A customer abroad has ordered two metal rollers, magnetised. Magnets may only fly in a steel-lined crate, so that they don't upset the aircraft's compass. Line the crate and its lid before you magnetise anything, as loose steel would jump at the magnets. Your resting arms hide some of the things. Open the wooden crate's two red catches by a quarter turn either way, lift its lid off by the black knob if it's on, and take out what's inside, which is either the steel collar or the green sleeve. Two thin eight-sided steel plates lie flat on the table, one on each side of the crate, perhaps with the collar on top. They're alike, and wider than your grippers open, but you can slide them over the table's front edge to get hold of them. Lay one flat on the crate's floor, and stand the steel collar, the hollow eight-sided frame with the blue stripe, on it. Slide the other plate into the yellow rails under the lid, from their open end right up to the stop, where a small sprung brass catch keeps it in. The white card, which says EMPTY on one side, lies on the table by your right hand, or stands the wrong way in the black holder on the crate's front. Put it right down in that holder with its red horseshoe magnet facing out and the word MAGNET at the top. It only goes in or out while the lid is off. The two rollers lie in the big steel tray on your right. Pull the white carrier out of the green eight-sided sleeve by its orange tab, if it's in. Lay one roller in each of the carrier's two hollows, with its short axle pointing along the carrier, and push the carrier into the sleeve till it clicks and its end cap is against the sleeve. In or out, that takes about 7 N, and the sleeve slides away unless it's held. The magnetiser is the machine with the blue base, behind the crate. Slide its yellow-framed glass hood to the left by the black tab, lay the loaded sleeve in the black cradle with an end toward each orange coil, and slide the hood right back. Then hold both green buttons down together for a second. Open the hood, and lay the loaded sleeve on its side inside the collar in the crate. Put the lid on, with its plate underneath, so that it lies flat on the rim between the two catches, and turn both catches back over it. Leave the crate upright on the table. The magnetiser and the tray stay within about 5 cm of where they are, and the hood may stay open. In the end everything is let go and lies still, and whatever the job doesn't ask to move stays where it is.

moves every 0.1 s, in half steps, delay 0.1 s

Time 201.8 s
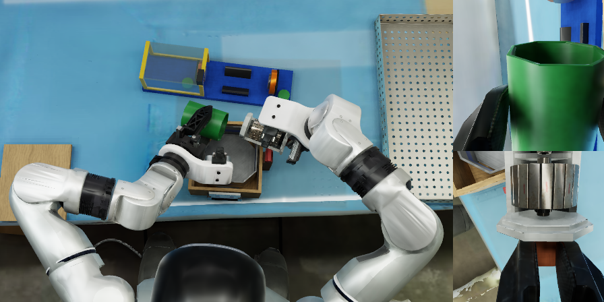C576 R529702304479598504537504593012e557646265 L495701316545542579490590458052e436664279

R491490507 L513490507538498494490
R493490507 L517494506542498494490
R491490507 L513488511544496493490
R491490507 L509490507534498494490
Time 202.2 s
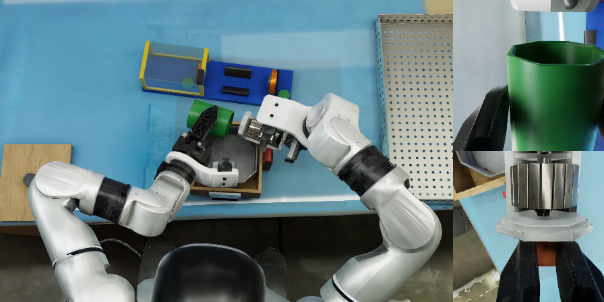C576 R529702305478597505537504593012e557646265 L497700317545524586493597477052e439671280

R492492505 L509490507534498494490
R494494503 L513490505536498494490
R496498500 L512494501530500495490
L504492502518500498490
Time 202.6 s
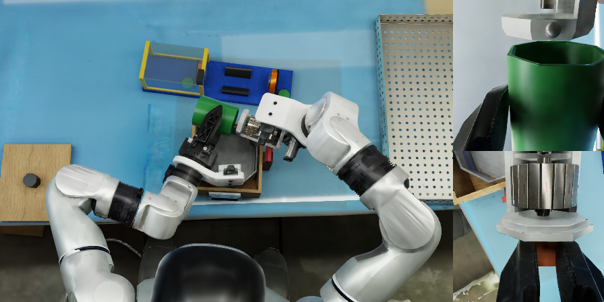C576 R528701305477597506537503593012e557645265 L500700319543504590497600497052e443678280

L502492500508502499490
L506496495
L505496493
L506494495
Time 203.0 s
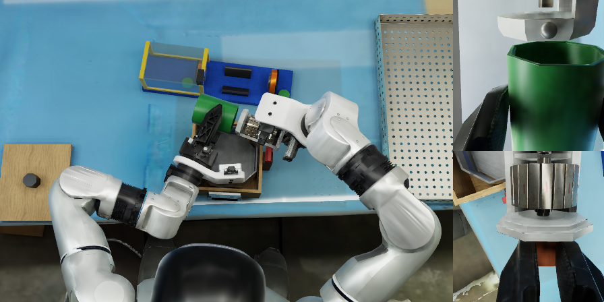C576 R528701305477597506537503593012e556645265 L499699319543502590496600500052e444679280

L504496496
L504498496
L502498496
hold
